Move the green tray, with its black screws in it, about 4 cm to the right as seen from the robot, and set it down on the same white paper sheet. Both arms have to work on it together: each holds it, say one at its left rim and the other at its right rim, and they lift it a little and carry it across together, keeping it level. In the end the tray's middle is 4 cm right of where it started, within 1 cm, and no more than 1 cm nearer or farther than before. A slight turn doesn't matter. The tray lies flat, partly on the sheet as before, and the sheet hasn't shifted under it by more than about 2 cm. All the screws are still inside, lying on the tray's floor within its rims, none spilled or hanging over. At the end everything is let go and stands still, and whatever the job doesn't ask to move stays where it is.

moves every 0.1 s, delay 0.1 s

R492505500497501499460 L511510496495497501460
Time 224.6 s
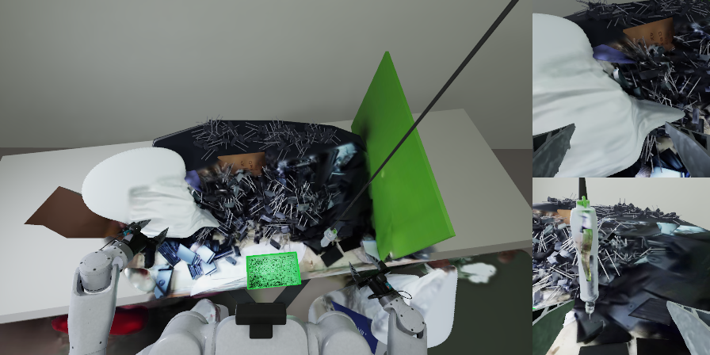C562 R594762300459525588591499542078e585717180 L400734325531559574592500461079e389708201

R483511500494502499460 L522519492490494502460
R483509499495501500466 L522515493493497501466
R484509499494502499485 L521514493493496501484
R482511500493503498494 L523520491490493502494e496494505
R481509499494502499500 L526516492492496502500e493488506
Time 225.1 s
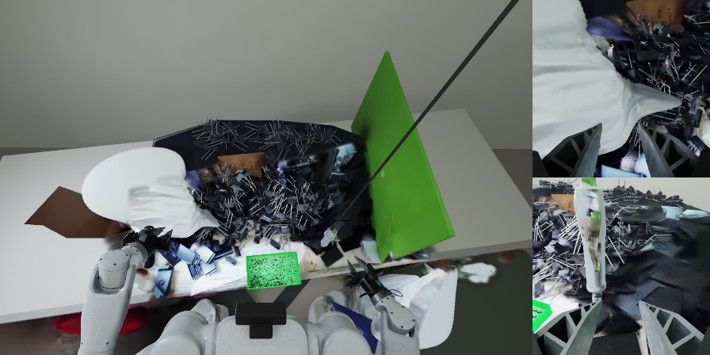C562 R587767300464535586592500539031e583716178 L409742322522570568596497472031e389709202

R481510499493502500500 L525521489490496503500
R480512499492502499500e490503496 L526523489488494502500
R480510500493502499500e489505496 L527518491490496501500
R481508502493503499500 L526519491491497503500
R479510501492503498500 L528521490490495503500e485471531
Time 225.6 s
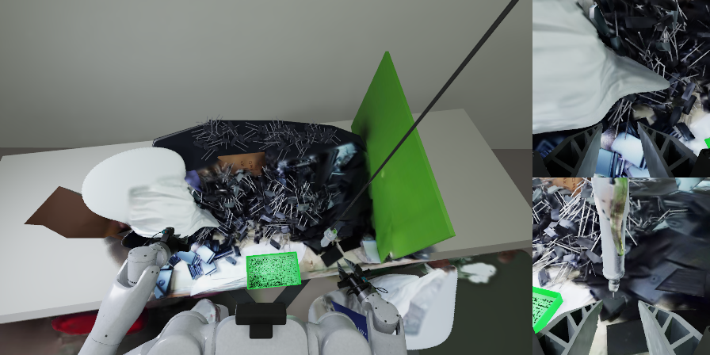C562 R578773299469548582594502534030e580716176 L421752318513582556599495484031e385705210

R479509500493502499500 L527520490490496502500e485468535
R479510500492502499500 L525522487490497503500
R479511500491503498500e495509502 L526522487491496503500
R478509502492502499500e495511503 L528522487491497502500
R479508503492503499500 L527522486491497502500
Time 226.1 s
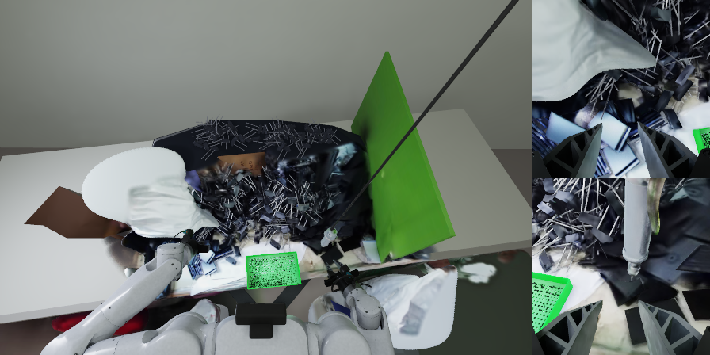C562 R569779299475562575596503529030e578718176 L434762313506590543600496495031e379694228

R479508503491503498500 L527522485492497502500
R477507503492503499500 L527521485493498502500
R478507504492502499500 L527521484494499502500
R478507505492502499500 L527521484494499502500
R479506506492503498500 L527521483494499501500e522480554
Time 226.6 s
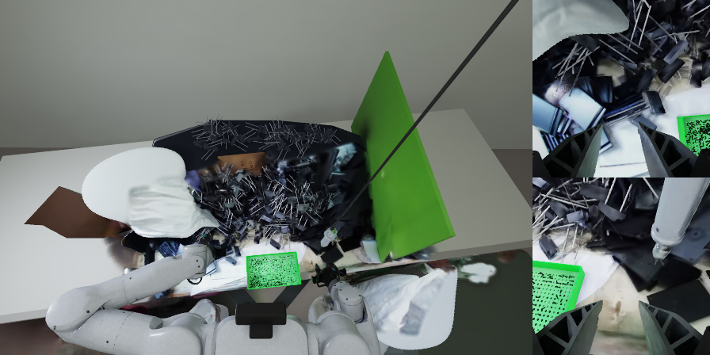C562 R559785298483575563598504522030e578725180 L448772307502595532600497503031e381685252

R478506505492503498500 L526521484495499501500e527481553
R477504506492503499500e497525521 L524519486497499502500
R478504506492503499500e529513531 L526520485497500502500
R479504503492502498500 L527521483496500501500e538498546
R481507498491501496500 L528520483497500501500e542498543
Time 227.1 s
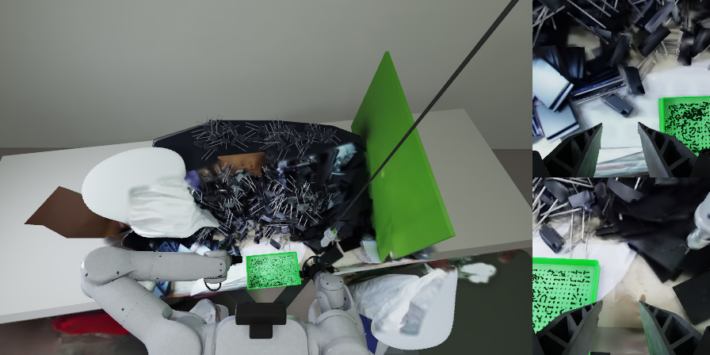C562 R548789299490586550599504512030e580736193 L464783299500597524600498508031e395681278

R483506498491500496500e526509539 L523518486498501502500
R489502501495499498500e516506527 L516513489
R493502503498500498500 L513510492e526498518
R493505499497501499500 L513510492499499500500e530494519
R490505498496501501500e501507514 L511509495
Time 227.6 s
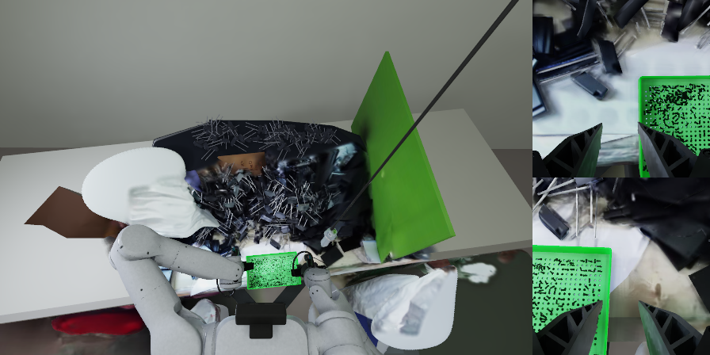C562 R543792297495591541599500511030e588740205 L473790294499598522600499508031e409681292

R493503500497501500500e507503516 L509507496
R496502501498501499500 L509506495e521496510
R497502500 L507505496e522492510
R496502500498500500500e511498513 L504504500
R497502499e516495517 L503503499500500501500
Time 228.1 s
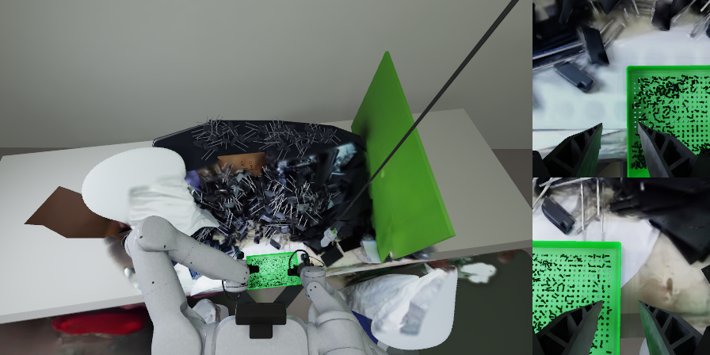C562 R539793296495593536600501509030e588742209 L477793292499598522600499508031e419680298

R501501501 L504503498
R500502499499500499500 L505503498e513496504
R498502499e512496515 L504503497e513495504
R497501500499500500500e516493519 L502502500
R502500501
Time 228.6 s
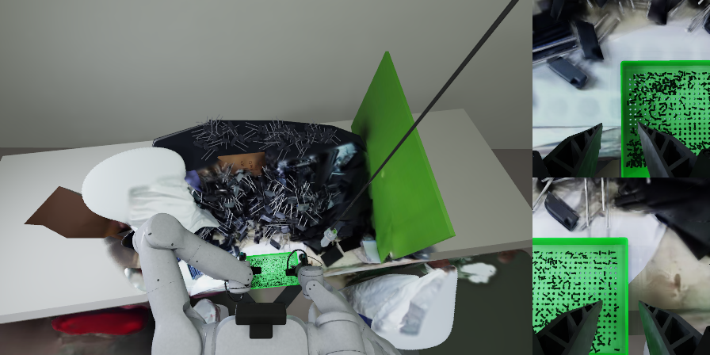C562 R538794296496594534600502508030e593740215 L479794291498598521600500508031e424680300

R502500501
hold
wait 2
R501508500 L500508499
R503513500 L501513498
R504513498e513490510 L500512497
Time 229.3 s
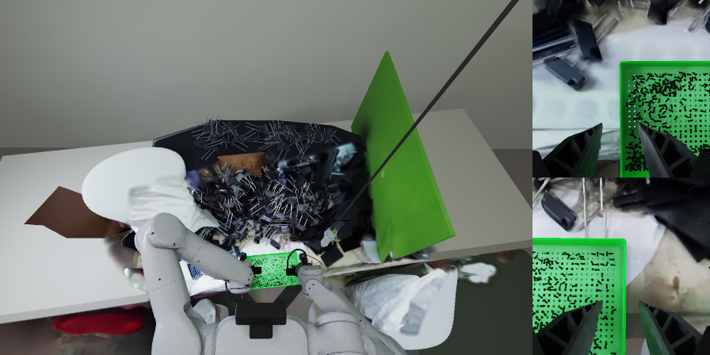C562 R539796297496594535600501509030e596739218 L479796291498598521600500508031e425681300

R502511498e514490513 L500510498
R503509500 L500509500e509501503
R502507501 L500508500e510499503
R501506500 L500506501
R501505501e506496508 L500505501
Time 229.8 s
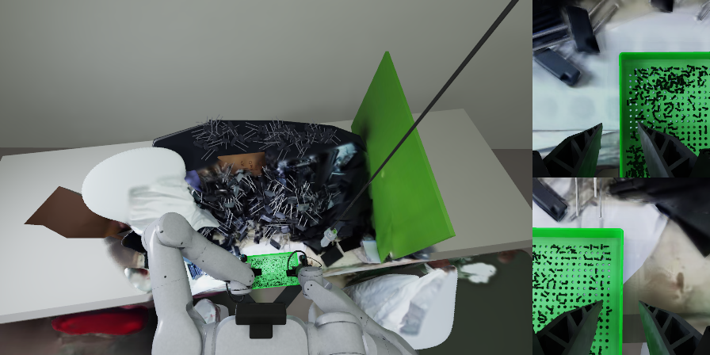C562 R539801296496594534600500509030e599736221 L479801290498598521600500508031e429683302

R500505500e507495510 L500505500
R502505501 L500505500
R501505501 L500505500
R501502500 L500503500
Le504496501
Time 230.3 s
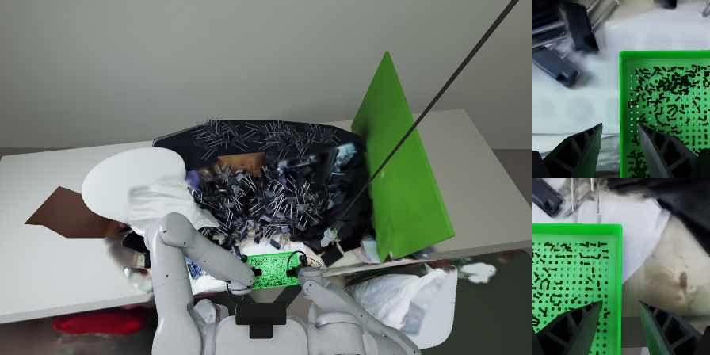C562 R540803296497594534600500509030e601734223 L479803290498598521600500508031e430685302

Le504496501
L500499502
L500499502
L500499502
hold
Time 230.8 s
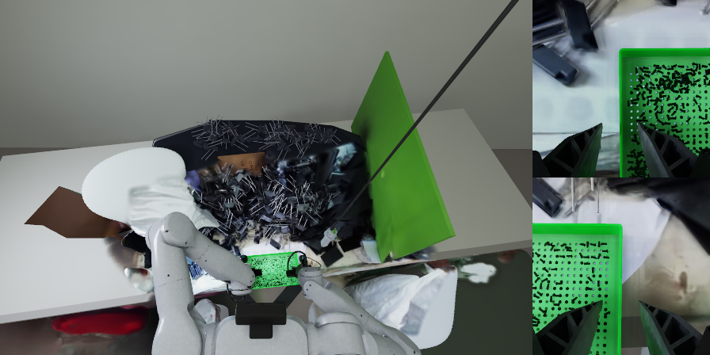C562 R540803296497594534600500509030e601734223 L479803290498598521600500508031e431684302

hold
hold
R500500501500500500470 L500500500499499500470
R500500501500500500470 L500500500499499500470
R500500500500500500484 L500500500500500500484
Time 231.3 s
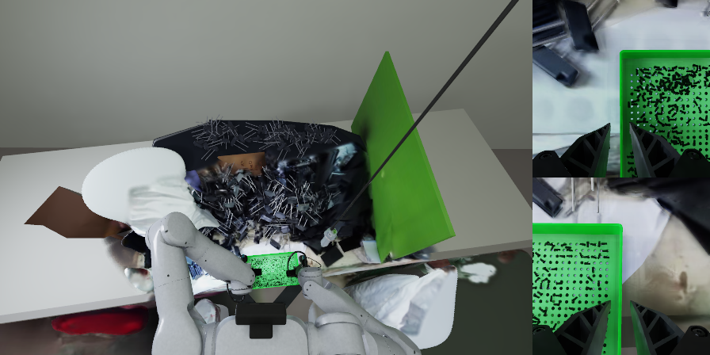C562 R540803296497594534600500509000e601734223 L479803290498598521600500509000e431684302

hold
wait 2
R500496500 L500496499
R500492500 L500492499
R500488501 L501488501
R500486501 L501486501
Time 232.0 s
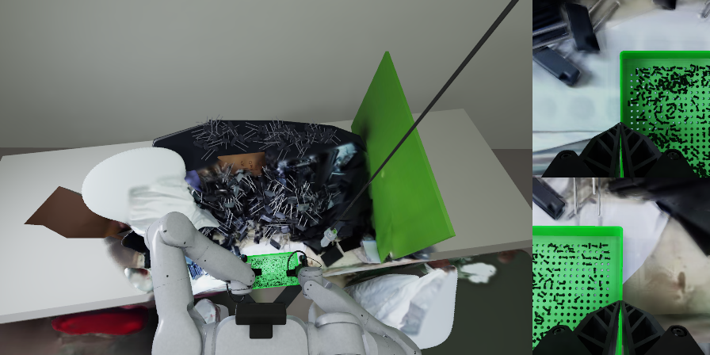C562 R539801296496594534600500509000e601734223 L479801290498598521600501509000e430683302

R500491501 L501490501
R500496501e504497505 L501496501
Re504497505
hold
hold
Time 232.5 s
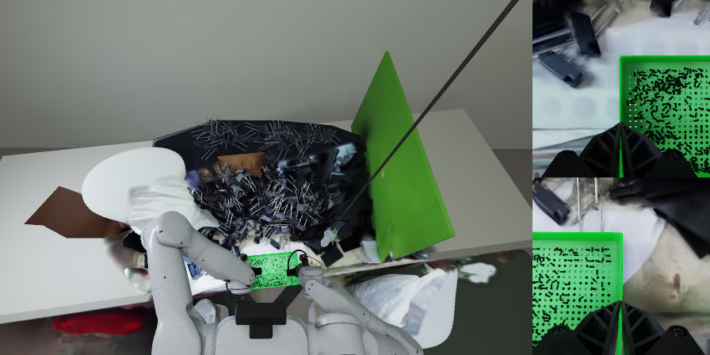C562 R539798296497594534600500509000e602733224 L479798290498598521600500509000e429680302

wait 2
R500503501500500500530 L500503501500500500530
R500505503500500500530 L500506502500500500530
R500510503500500500520 L500511501500500500521
R499512502 L500514500
R500512501 L500514500
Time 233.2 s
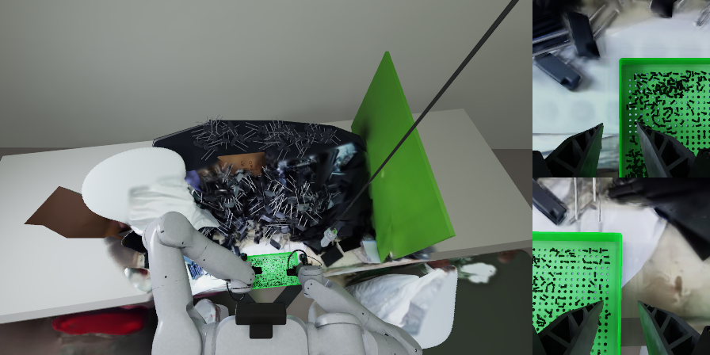C562 R540801297497594534600500509029e602734224 L479801291498598521600500509030e430682302

R500508501 L500509500
R499506501 L500507499
R499506501e501500505 L500507499
R499506501e502499506 L500508499
R501505501 L500507499
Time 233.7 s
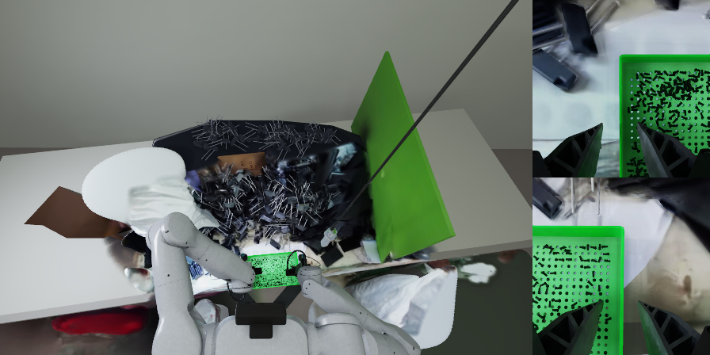C562 R539805297496594534600501509029e601734225 L479805292498598521600500509030e431685302

R501505501 L500507499
R501505501 L500506499
R500504500 L500505499e506500501
R500502500 L500504499e506498501
hold
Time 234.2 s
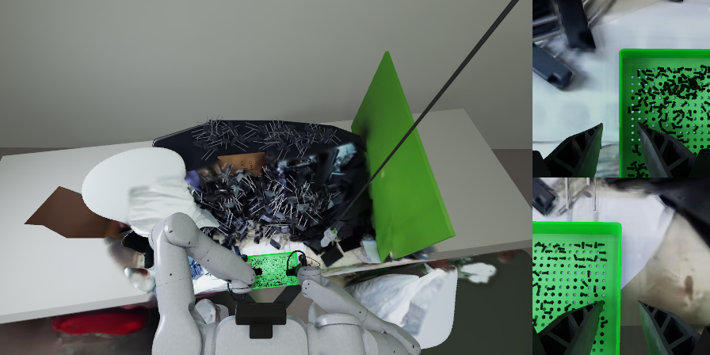C562 R540807297497594534600500509029e602734226 L479807291498598520600500509030e432687303

hold
hold
hold
R500500501500500500471 L500500501500500500470
R499500500500500500471 L500500501500500500470
R499500500500500500485 L500500500500500500484
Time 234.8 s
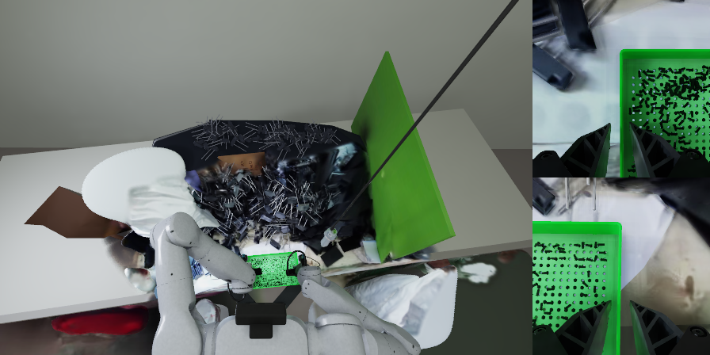C562 R539807297496594534600500509003e602734226 L480808291498598521600500509003e433686303

hold
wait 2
R500496500 L500496500
R500492500 L500492500
R501487502 L500487501
R501485502 L501485501
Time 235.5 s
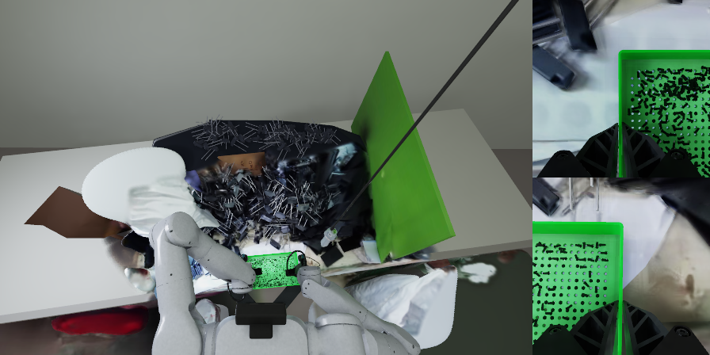C562 R539805297496594534600500509003e602734226 L479806291497598520600501509003e433685303

R501490502 L501491501
R502496502 L501497501
R501498501
R501498501
R501499501
R501499501
hold
R512499500 L511499500
R520500500 L519500500
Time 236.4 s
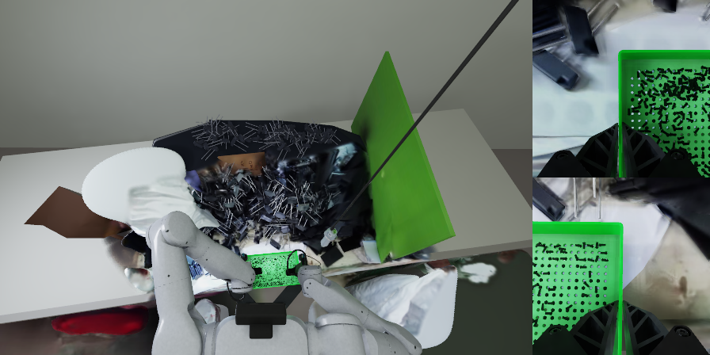C562 R540802297496594534600501509003e603733226 L480803291498598521600501509003e432683303

R518500499 L517501499
R514503498 L513503498
R513505498 L512505498
R513506499 L512506499
R509504499 L508504499
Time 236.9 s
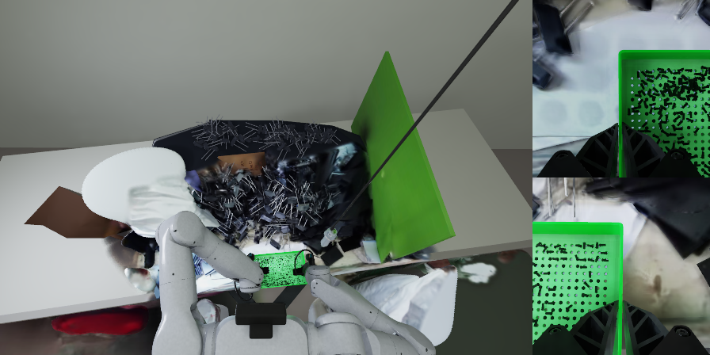C562 R547803298496594534600501509003e608726225 L487804292498598521600500509003e437685304

R505505499 L504505499e500508500
R502507499 L502506499e499508500
R501507498 L501507498
R501507498 L500506498
R501507499 L500506499
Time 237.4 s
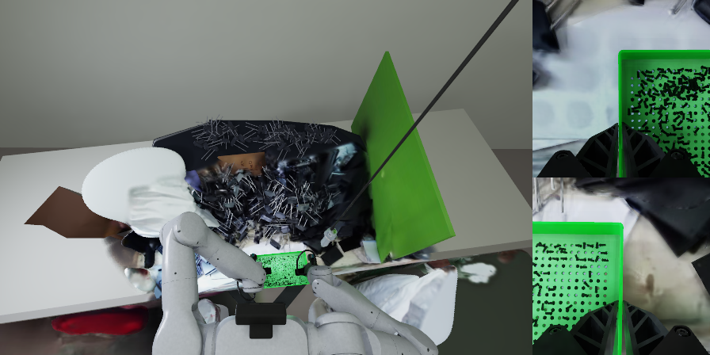C562 R549805298497594535600500509003e609725225 L489806292498598521600500509003e439688304

R501507499 L500506499
R501506499 L500506499
R501504499 L500504499
R500502499 L500502499
R500502499
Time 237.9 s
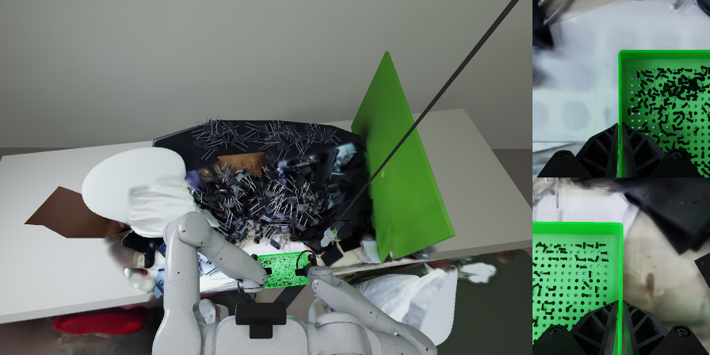C562 R549807298497594534600500509003e608725225 L490808292498598521600500509003e442688305

R500502499
R500502499
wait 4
R500500499500500500528 L499500499500500500528
R500500499500500500528 L499500499500500500528
R499497500500500500519 L500497500500500499519
R499493500 L501493500
R499479501 L501479502
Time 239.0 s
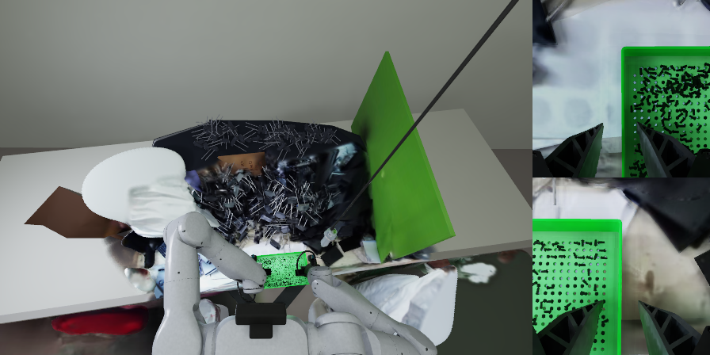C562 R549807297497594534600500509029e608725225 L489808291498598520600500509029e441688304

R501466501 L502467503
R501464503 L503464504e480481496
R501468502 L502467503e478486495
R500481502 L502481502
R500492502 L502493502
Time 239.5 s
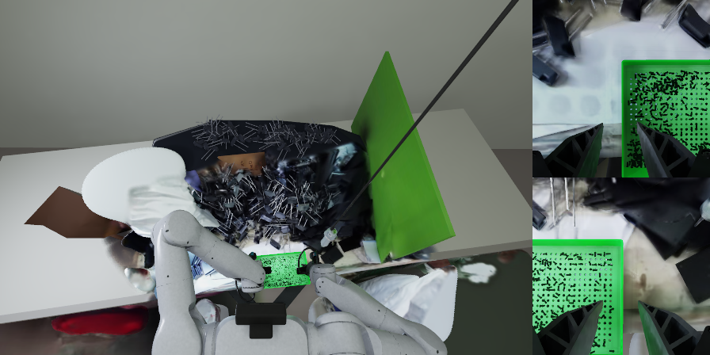C562 R549793297497594534600500509029e612719226 L489794291498598520600500509029e435681303

R500498500 L501498501
R500498501 L501498502
R500498501 L501498502
R500498501 L501498502
hold
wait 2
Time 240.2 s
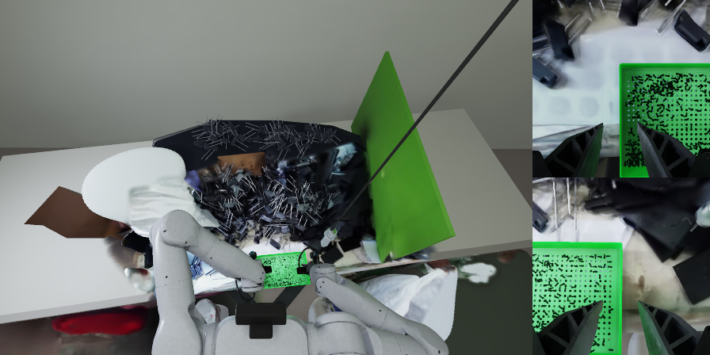C562 R549792297497594534600500509029e612718227 L489793291498598521600500509029e434680303

hold
hold
hold
hold
hold
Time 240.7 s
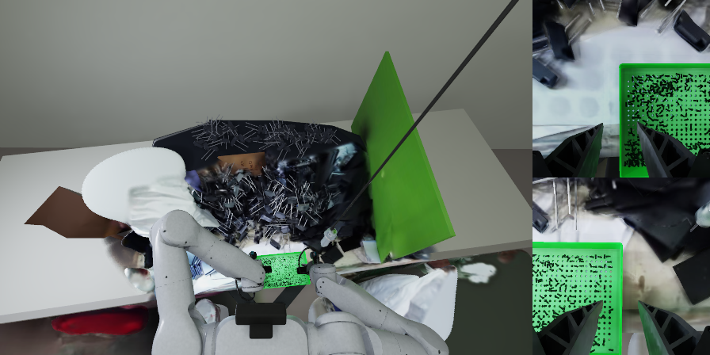C562 R549792297497594534600500509029e612718227 L489793291498598521600500509029e434680303

hold
hold
hold
hold
hold
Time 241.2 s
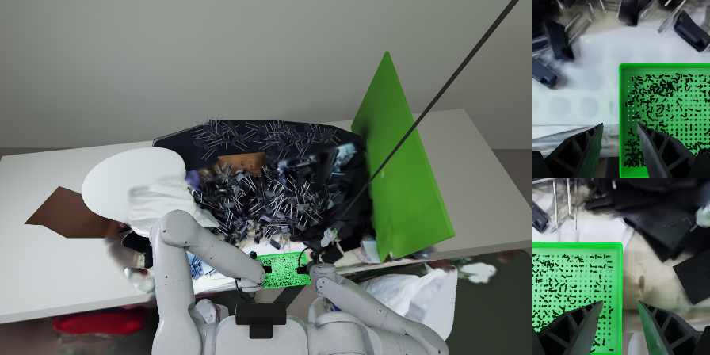C562 R549792297497594534600500509029e612718227 L489793291498598521600500509029e434680303

done
